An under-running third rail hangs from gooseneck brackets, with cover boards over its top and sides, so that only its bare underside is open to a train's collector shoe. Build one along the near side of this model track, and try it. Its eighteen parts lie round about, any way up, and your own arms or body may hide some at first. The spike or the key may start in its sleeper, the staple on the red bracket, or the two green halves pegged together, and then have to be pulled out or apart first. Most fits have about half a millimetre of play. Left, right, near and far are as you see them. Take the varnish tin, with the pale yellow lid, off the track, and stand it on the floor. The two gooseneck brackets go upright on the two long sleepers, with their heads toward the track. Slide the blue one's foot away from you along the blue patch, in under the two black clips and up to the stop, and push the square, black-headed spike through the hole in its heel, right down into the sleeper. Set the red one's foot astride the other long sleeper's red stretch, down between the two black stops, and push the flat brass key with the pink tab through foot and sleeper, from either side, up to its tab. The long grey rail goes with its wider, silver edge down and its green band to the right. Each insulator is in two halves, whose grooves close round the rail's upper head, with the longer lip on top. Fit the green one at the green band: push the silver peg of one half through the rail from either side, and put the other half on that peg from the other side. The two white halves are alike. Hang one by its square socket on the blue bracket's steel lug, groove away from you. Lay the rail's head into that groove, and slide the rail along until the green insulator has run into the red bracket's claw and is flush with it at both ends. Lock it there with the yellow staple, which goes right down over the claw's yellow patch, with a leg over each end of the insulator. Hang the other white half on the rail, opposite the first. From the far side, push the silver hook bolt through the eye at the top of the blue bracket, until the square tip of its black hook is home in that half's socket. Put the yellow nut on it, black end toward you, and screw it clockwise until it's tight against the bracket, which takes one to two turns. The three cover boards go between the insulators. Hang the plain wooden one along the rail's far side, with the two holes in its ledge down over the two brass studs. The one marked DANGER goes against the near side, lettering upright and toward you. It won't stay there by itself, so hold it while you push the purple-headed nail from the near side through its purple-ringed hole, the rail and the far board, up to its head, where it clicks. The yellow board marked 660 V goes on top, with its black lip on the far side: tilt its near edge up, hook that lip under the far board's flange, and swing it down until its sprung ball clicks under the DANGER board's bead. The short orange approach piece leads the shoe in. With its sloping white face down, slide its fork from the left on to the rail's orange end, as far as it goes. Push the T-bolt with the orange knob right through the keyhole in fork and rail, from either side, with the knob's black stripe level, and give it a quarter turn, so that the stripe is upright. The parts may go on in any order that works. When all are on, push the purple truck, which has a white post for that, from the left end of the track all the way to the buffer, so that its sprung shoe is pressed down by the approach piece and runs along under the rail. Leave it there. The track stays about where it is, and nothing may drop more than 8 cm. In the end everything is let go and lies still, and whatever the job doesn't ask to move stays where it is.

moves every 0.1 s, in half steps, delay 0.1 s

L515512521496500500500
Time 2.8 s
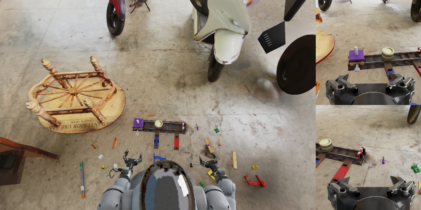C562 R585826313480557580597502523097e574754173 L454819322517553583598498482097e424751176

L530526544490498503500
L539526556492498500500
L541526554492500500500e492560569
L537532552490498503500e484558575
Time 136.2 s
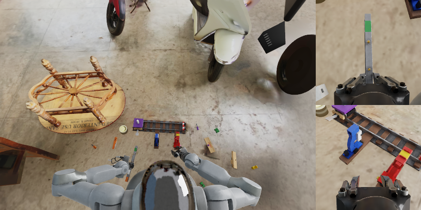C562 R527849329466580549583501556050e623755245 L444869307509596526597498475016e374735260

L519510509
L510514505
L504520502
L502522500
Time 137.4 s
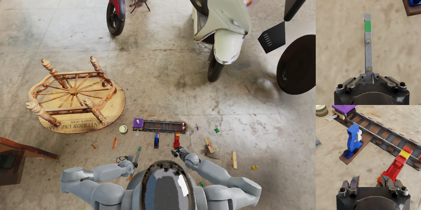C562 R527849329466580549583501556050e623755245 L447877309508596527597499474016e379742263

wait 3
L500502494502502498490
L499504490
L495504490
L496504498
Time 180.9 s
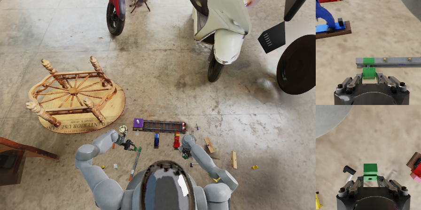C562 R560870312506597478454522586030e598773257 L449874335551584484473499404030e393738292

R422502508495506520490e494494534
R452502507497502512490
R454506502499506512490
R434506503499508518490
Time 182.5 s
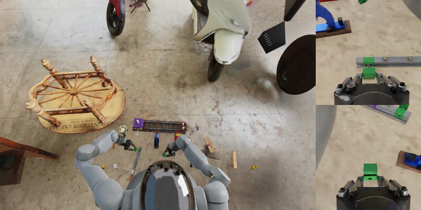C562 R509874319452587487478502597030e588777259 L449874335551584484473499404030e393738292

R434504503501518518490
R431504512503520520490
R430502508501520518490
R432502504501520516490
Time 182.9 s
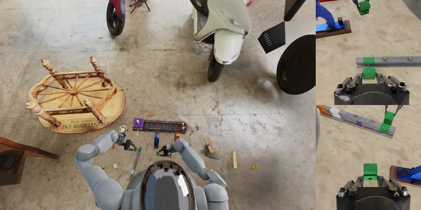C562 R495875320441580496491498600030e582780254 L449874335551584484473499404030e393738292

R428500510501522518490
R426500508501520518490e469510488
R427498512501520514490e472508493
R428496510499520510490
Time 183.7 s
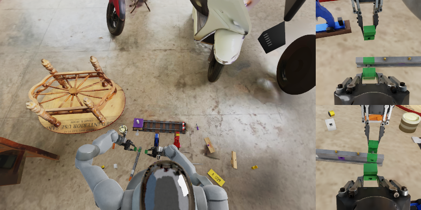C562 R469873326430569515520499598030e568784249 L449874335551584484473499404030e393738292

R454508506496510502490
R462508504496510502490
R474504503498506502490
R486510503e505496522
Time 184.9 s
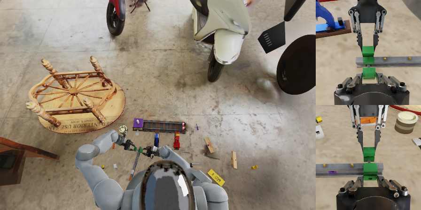C562 R459879328430569518526501597030e564783258 L449874335551584484473499404030e393738292

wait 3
R500502500
R498504500502502502490
R496504500
R494504498e507496514
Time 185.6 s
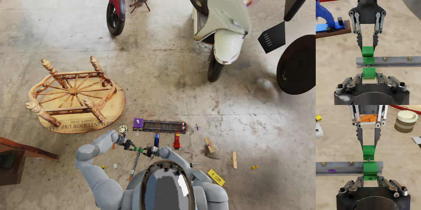C562 R459880328429568519527501596030e564783259 L449874335551584484473499404030e393738292

R492500500e507494520
R496502500
R498504498
R496502500
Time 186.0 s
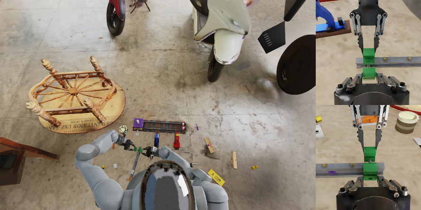C562 R458880328429568519527501596030e565782261 L449874335551584484473499404030e393738292

R494500502
R492500502e503494520
R494500502e505494518
R500502498
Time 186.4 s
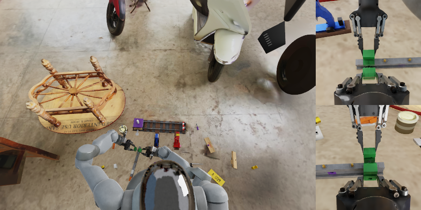C562 R456880329429568519527501596030e565782262 L449874335551584484473499404030e393738292

R502504498
R502504500
R502502498
hold
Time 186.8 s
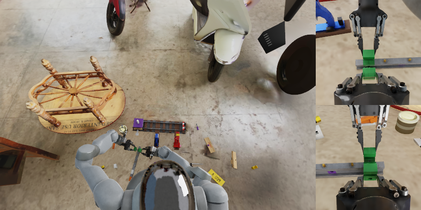C562 R456880329429568519527501596030e565782263 L449874335551584484473499404030e393738292

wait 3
L504502498
L508502498
L510502497
L508502498
L506500498
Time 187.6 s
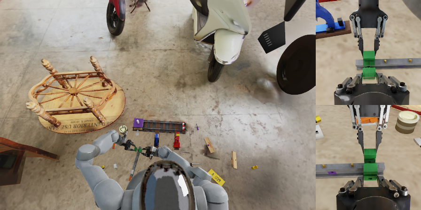C562 R456880328429568519527501596030e565782263 L450874334551584485473499404030e393738292

L506500498
L506500498
L506500498
L506500498
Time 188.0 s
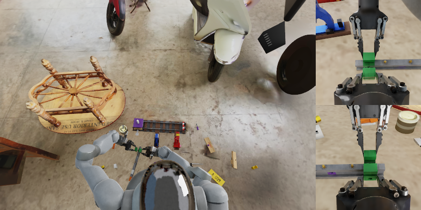C562 R456880328429568519527501596030e565782263 L451874334551584485473499404030e394739292

L506500498
L506500498
L508500498
L508500498
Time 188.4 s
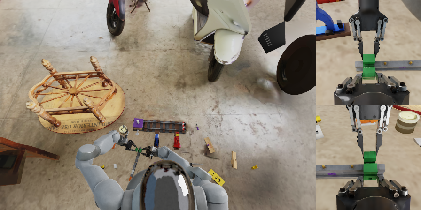C562 R456880328429568519527501596030e565782263 L452874334551584485473499404030e394739292

L508500498
L506500498
L506500498
L508500498
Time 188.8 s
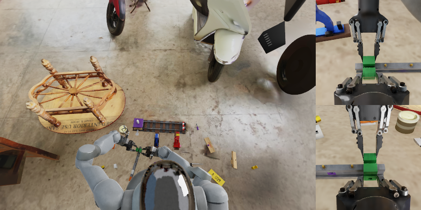C562 R456880328429568519527501596030e565782263 L454874333551584485473499404030e394739292

L512500497
L510500497
L508500498
L506500500
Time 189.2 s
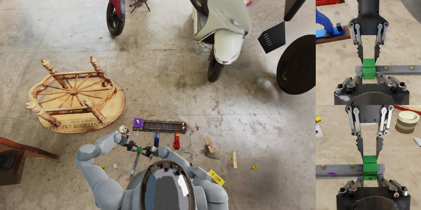C562 R456880328429568519527501596030e565782263 L455874333551584484473499404030e394739292

L506500500
L506500500
L506500500
L504500500
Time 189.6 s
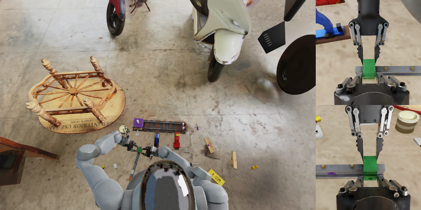C562 R457880328429568519527501596030e565782263 L456874333551585484473499404030e394739292

L504500500
L504500500
L504500500
L504500500
L504500500
L502500500
hold
L500500500
L498500500
L500500500
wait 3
R500500500500500500514 L500500500500500500514
R500500500500500500511 L500500500500500500511
R500500500500500500509 L500500500500500500509
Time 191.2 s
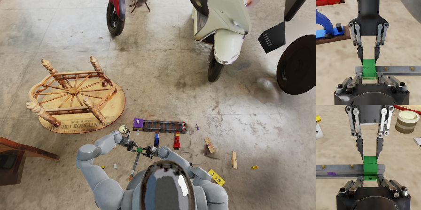C562 R456880328429568519527501596038e565782263 L456874333551584484473499404038e394739292

hold
R504502502 L496500500
R504502502
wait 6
R530474490 L482470499498492502500
R559444483 L466442498498484504500
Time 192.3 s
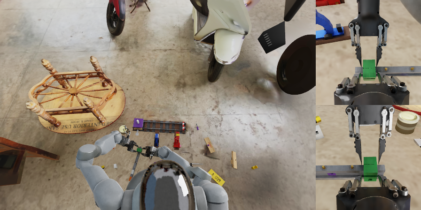C562 R458878328429568519527501596039e569781261 L454873332551585485475497403039e392737291

R571440486500504500500 L478452495500480502500
R566448491502508500500 L507478484498478500500
R554456489502508500500 L515492475496478502500
R553458487500508500500 L507494478498478504500
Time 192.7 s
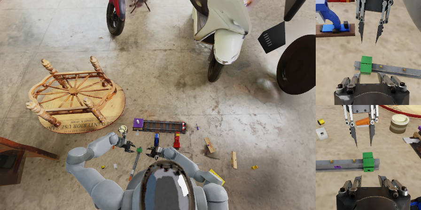C562 R471868324430568522530501595039e583780254 L450867331550586492492496400039e384731285

R558454491500508500500 L507494480498476502500
R556458491500508500500 L511496477498478502500
R556458491500508500500 L507496480498478502500
R557456489500510500500 L509494480498476502500
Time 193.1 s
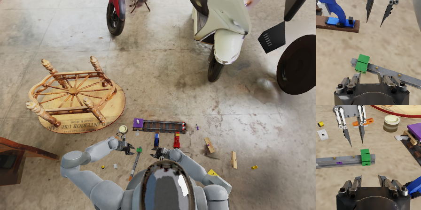C562 R481860322432569525536502593039e593777247 L451867328548588500510495401039e380730280

R558458491502508500500 L505496482496476504500
R556458491502508500500 L509496480496478502500e486504471
R560456491500510498500 L509496483498476502500e486504467
R556458489500508498500 L505496480498476502500
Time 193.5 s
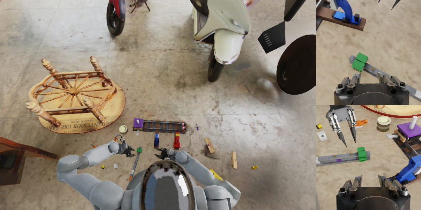C562 R493852320434569529542501591039e602773240 L450867325545589507528493404039e377729275

R530474496 L507494478498474504500
R510490499 L505496476496468504500
L509494472496466504500
L507494472496464506500
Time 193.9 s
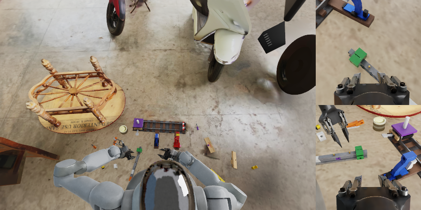C562 R496849320434569531543501590039e606770237 L449867322538591515550493414039e374729269

L509494472496466504500
L511494471496466504500
L505494472496464506500
L509494472496466504500
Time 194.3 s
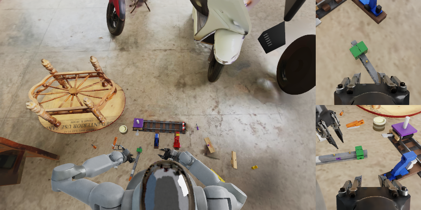C562 R496849319434569531543501590039e606770237 L448866317529593522572494431039e373730264

L507494472496466504500
L507496472496466506500
Re508494508 L509496472498470504500
Re509494510 L511494477498474502500
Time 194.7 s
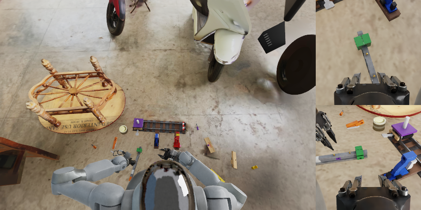C562 R496849320435569531544501590039e606770238 L447866312519595526587496451039e373732261

L507496482498478502500
L510496493500490500500
L509498489498490500500
L503498490498484502500
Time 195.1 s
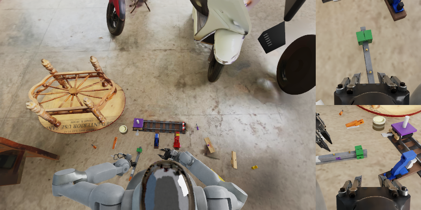C562 R497849319435569531543501590039e607770238 L446866310513595527592498462039e373734259

L509496485498484502500
L507496486498484502500
L508496492500490500500
L508498498
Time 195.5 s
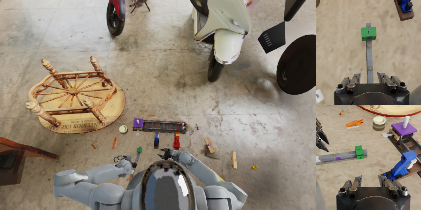C562 R497849319435569531543501590039e607770238 L447865307509596527596499472039e374736259

L506500500
L504500500
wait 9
L505520516500500500495
L509536526500500500495
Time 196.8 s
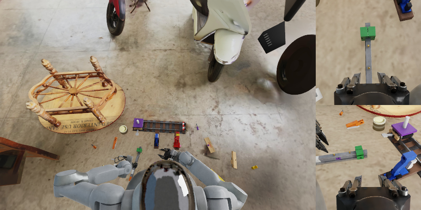C562 R496849319435569531543501590039e607770238 L448867308510596527596498472039e375738259

L504538530500500502494
L499532524
L499526518
L497524512
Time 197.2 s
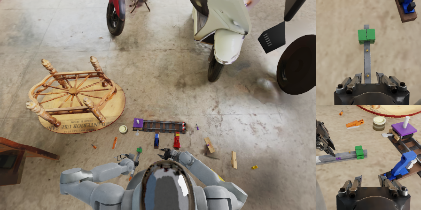C562 R496849319435569531543501590039e607770238 L450873312509596527596498472033e378742262

L496520508
L496518506
L498516504
L496516504
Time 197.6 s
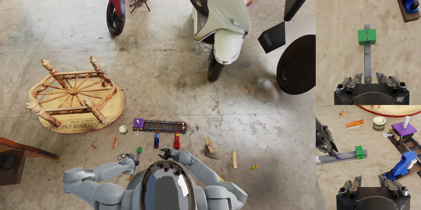C562 R496849319435569531543501590039e607770238 L450877314509596527596499472033e380745263

L498512504
L498510502
L498508502
L498506500500500500495
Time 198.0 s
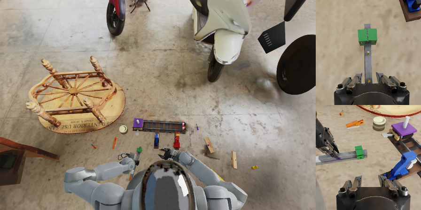C562 R496849319435569531543501590039e607770238 L450878314509596527596499472033e381746263

L498504500500500500495
L498502500500500500490
L498502498500500500490
L498502498500500500490
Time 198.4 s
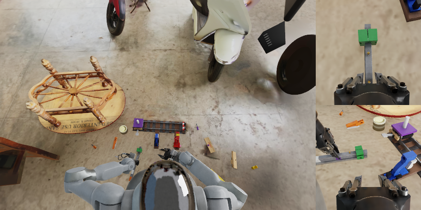C562 R496849319435569531543501590039e607770238 L450879315509596527596499472024e381746263

L498502498500500500490
L498502498500500500491
L498500496500500500492
L498500496498500500495
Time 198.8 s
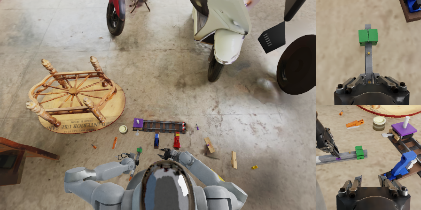C562 R496849319435569531543501590039e607770238 L450879315509596528596499472016e381746263

L498502498498500500495
L498502498500500500505
hold
hold
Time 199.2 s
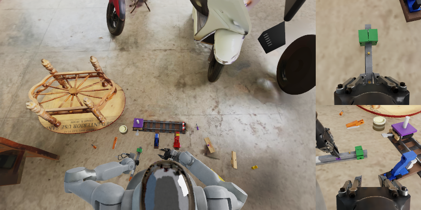C562 R496849319435569531543501590039e608769238 L450879315509596528596499472016e381745263

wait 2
R526500505502506504500 L500470500498502502490
R555500509504510508500 L502442502
R575506510502512506500 L511422511502504498490
R557508509502510502500 L513444513
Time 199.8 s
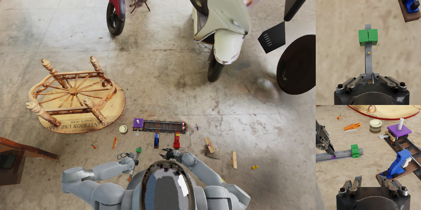C562 R503848321433565535548501588039e611767234 L450870314509596527596499471016e379742263

R553506509502510502500 L519452519502510498490
R559502509502514506500 L525444527500516500490
R577506512504516504500 L532432536502518500490
R554506507502510502500 L523452527502510498490
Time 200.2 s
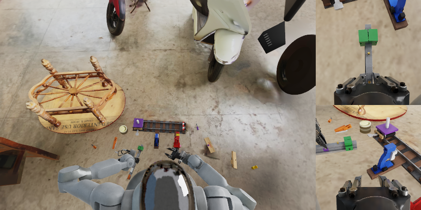C562 R514848323434561543555501584039e615763229 L454860318511596526592500462016e377738265

R552504507502512502500 L523456525502512498490
R561502511502518504500 L524448529500518500490
R573506508502520504500 L534434540502520498490e500468542
R551504509502514502500e500492470 L524452529502512498490e500468540
